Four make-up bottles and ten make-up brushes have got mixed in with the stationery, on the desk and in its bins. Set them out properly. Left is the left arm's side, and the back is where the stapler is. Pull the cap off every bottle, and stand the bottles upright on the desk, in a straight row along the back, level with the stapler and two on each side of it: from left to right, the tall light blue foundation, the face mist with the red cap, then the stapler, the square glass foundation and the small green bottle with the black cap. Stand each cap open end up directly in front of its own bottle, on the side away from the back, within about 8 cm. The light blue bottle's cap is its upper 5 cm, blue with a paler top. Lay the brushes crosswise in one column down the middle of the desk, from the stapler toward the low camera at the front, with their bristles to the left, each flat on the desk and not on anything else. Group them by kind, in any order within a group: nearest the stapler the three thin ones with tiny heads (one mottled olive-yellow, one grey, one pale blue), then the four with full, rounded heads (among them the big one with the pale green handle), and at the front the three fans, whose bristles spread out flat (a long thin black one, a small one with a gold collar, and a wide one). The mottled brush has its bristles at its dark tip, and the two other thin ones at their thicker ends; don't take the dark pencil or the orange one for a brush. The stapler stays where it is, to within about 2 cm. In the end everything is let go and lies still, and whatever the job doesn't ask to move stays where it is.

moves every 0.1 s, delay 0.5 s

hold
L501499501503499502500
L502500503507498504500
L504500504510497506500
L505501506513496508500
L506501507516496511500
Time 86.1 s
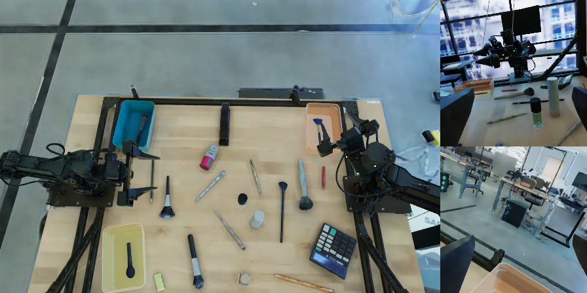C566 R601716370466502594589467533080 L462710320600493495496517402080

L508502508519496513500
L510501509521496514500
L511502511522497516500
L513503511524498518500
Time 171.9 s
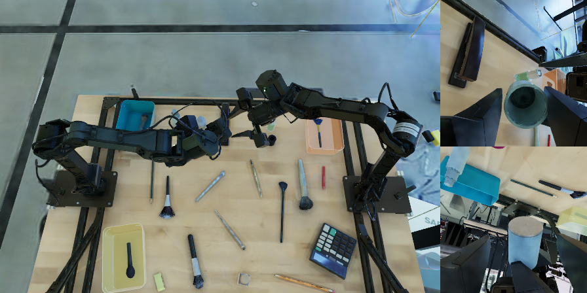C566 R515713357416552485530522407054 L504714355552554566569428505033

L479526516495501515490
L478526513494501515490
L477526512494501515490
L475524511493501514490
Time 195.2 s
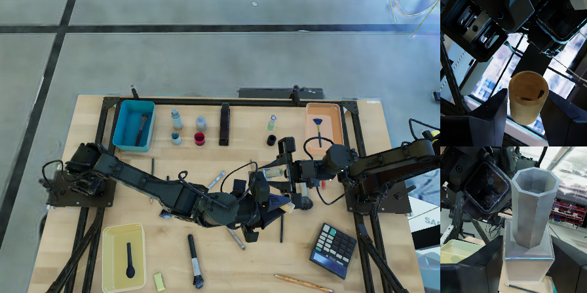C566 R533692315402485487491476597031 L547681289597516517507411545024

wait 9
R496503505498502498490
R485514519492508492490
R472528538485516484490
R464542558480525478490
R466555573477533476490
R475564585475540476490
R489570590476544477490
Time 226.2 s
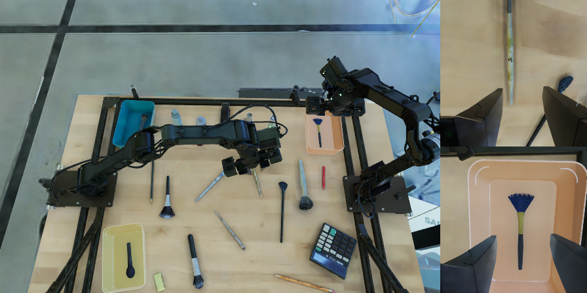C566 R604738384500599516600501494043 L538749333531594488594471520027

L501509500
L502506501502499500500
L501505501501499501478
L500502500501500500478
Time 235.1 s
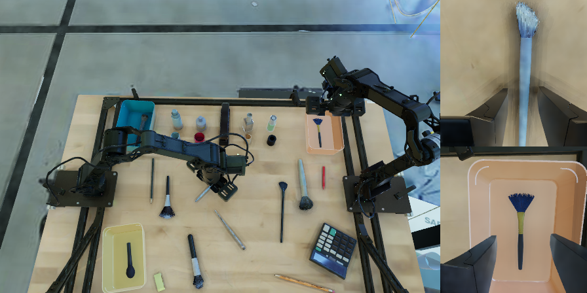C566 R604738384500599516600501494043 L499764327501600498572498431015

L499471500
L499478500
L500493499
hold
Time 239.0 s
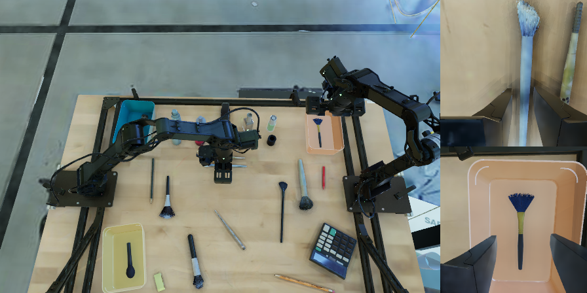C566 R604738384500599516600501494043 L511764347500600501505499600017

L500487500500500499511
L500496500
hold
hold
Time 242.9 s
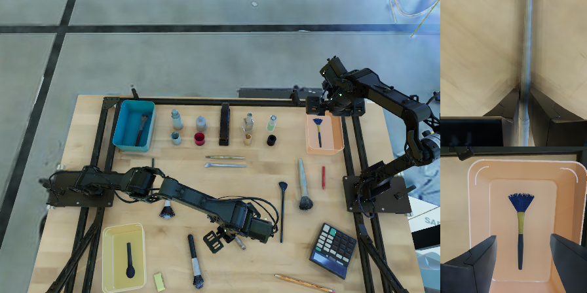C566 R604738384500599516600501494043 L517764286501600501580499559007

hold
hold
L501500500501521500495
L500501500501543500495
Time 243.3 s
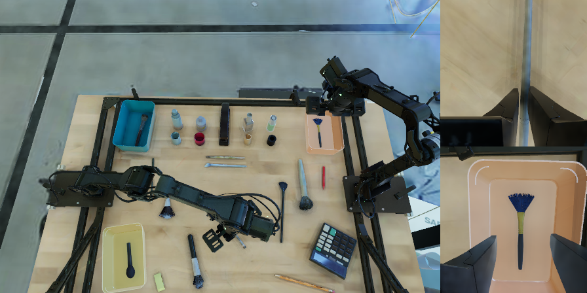C566 R604738384500599516600501494043 L517757286501600501580499559007

L501500499501554500495
L500500500501553499495
L500500500501553499495
L500500500501553500495
L501499500501553500495
L500500500501553500495
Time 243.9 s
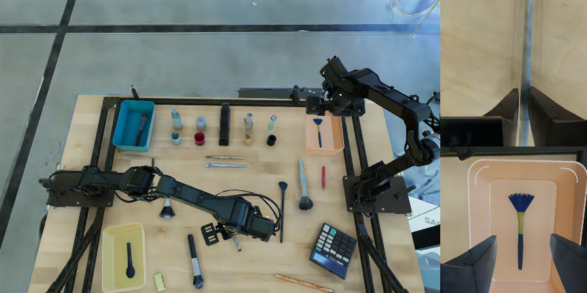C566 R604738384500599516600501494043 L516757286501600500597499525007

L500500500501553500495
L500500499501553499495
L501500514501534499495
L502501529501516500495
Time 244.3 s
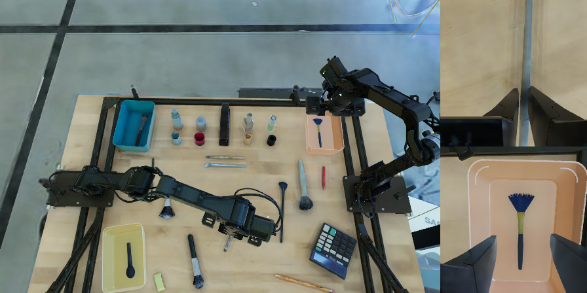C566 R604738384500599516600501494043 L516757286501600499588498453007

L503500536500506500495
L501500536500507500495
L500500534500508500495
L498500535500507500495
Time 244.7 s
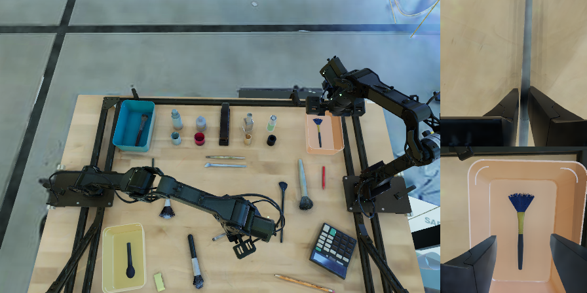C566 R604738384500599516600501494043 L515757287500600498536498407007

L496500535501507500495
L496501535501507499495
L495501535500508499495
L493501534500508500495
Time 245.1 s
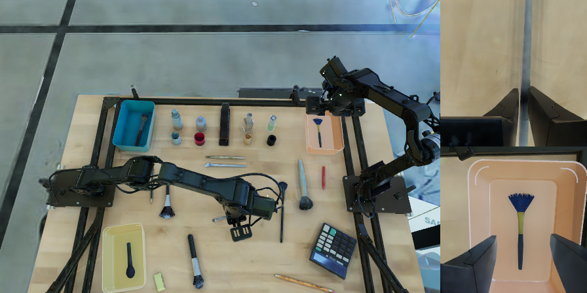C566 R604738384500599516600501494043 L516757301499600498524499403007

L491500534500508500495
L490502534500507500495
L489502532501507500495
L488501532501508500495
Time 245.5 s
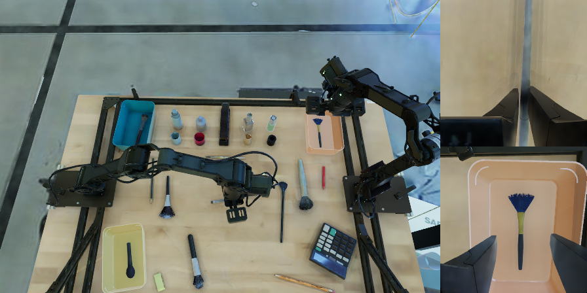C566 R604738384500599516600501494043 L514757315499600498514498401007

L490510525500506500495
L493519520500505500495
L496518510
L498511503
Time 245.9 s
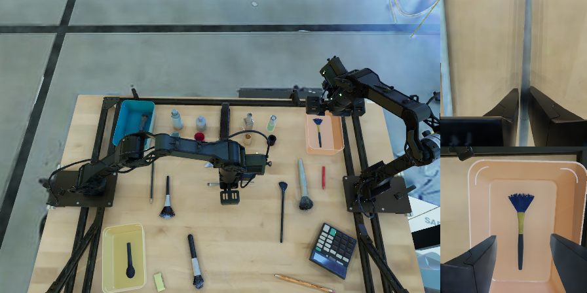C566 R604738384500599516600501494043 L511758329499600498504498400007

L501504500500500499514
L500502500500499500512
L500501500500500500509
hold
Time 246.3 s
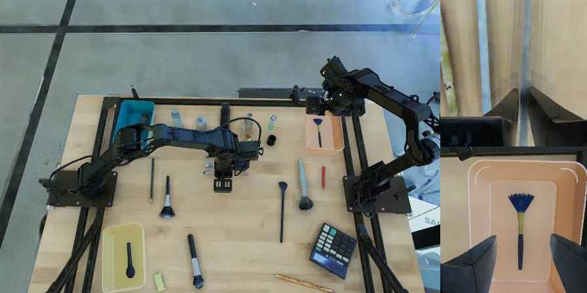C566 R604738384500599516600501494043 L507762339499600498496498400007

hold
hold
L500482500
L499464499
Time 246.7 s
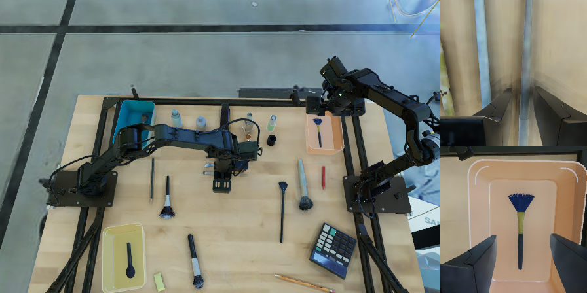C566 R604738384500599516600501494043 L507764339499600498495498400017

L500449500500499499514
L500446500500499500514
L500467500500500500508
L500489500
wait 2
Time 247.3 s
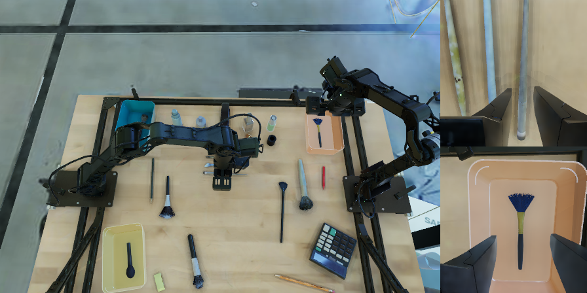C566 R604738384500599516600501494043 L507755339499600498495498400019

hold
hold
hold
hold
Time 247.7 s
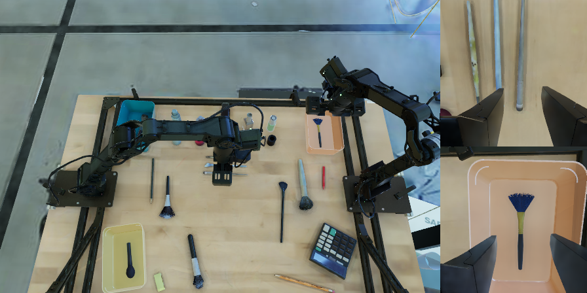C566 R604738384500599516600501494043 L507744339500600498495498400030

hold
L498499504500498500500
L491495517500493500500
L479489533499486500500
L468484547498479499500
L456481556498472499500
L444481560498468499500
L434480557498465498500
L426481551498463498500
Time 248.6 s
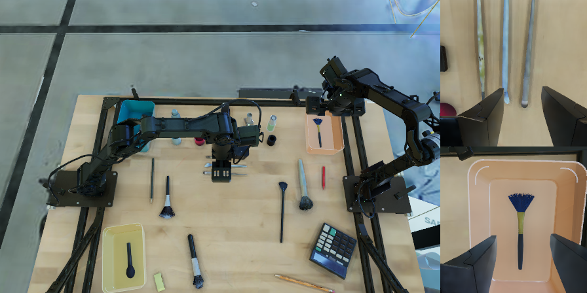C566 R604738384500599516600501494043 L505743343499600498501498400030

L422483541498462498500
L421486530498462498500
L424490518497464498500
L431492510498467498500
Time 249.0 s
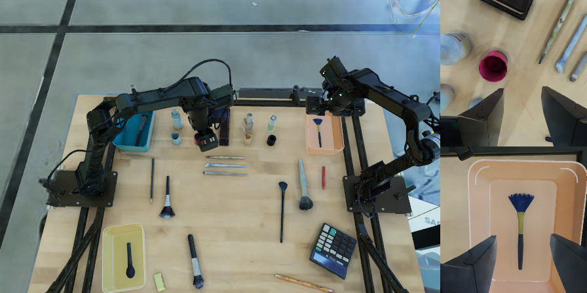C566 R604738384500599516600501494043 L486735366502600496540496408030

L441495503499471498500
L453497498499475498500
L466498496499481498500
L480499496499489499500
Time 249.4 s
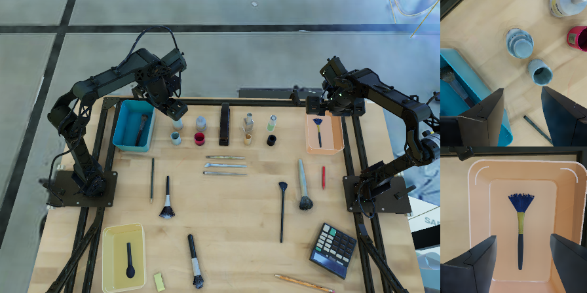C566 R604738384500599516600501494043 L456729382507600496581492441030

L493499498500496500500
hold
hold
hold
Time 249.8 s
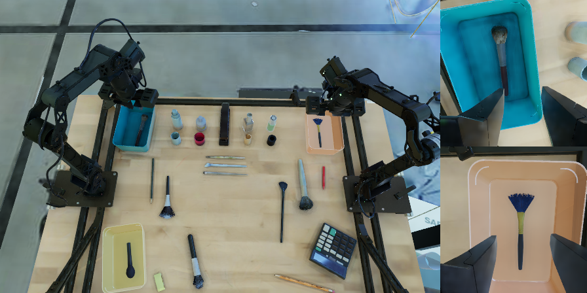C566 R604738384500599516600501494043 L434726383511599497597489477030

hold
L500509500
L500518500
L499524500
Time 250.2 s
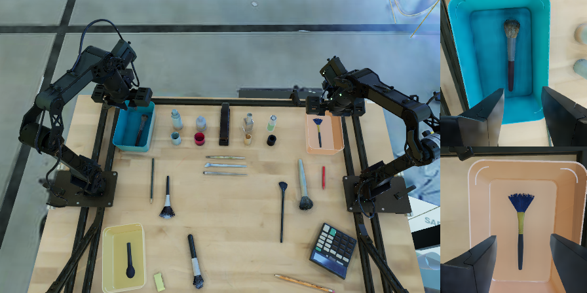C566 R604738384500599516600501494043 L431726382511599498598488483030

L499524500500501500500
L500527500
L500530500
L500532500
L499532500
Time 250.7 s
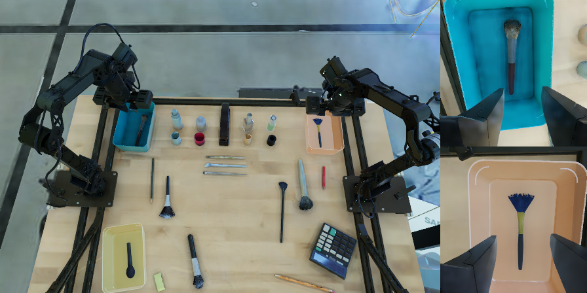C566 R604738384500599516600501494043 L431730382512599498598488483030

L500532500
L500533501
L500533500
L500532500
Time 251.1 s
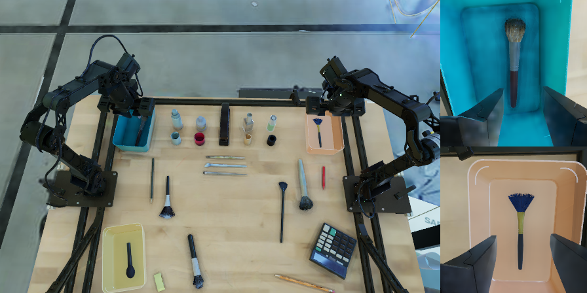C566 R604738384500599516600501494043 L431741382512599498598488483030

L500523500
L500513500
L500505500500500500471
L500502499499500500471
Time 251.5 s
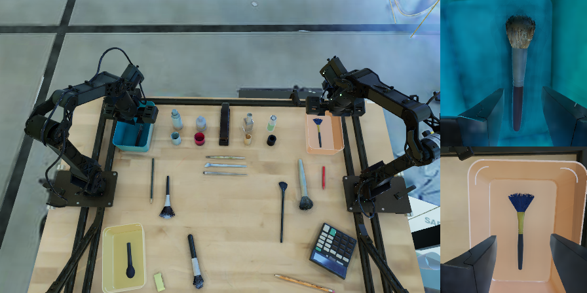C566 R604738384500599516600501494043 L431754382512599498598488482030

L500501500499500500483
L500501500500500500490
L500501500500500500490
L500501498499500500490
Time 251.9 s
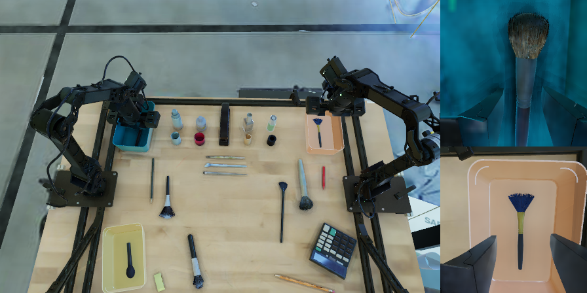C566 R604738384500599516600501494043 L431762382512599498598488483024

L500478499
L500456499
L499444499
L499444498
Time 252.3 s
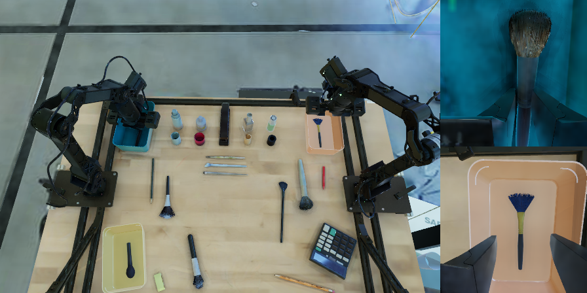C566 R604738384500599516600501494043 L431762382512599498598488483012

L500466500
L500489500
hold
hold
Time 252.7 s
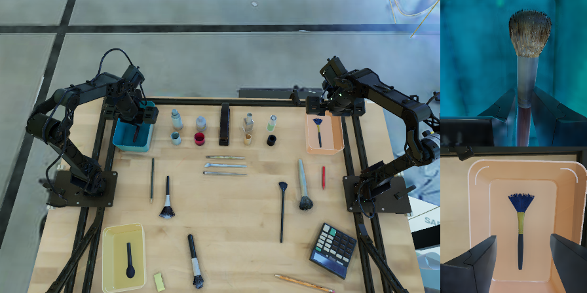C566 R604738384500599516600501494043 L431751382511599497598488483012

hold
L514501496499493501490
L527501493498487501490
L534501490497483501490
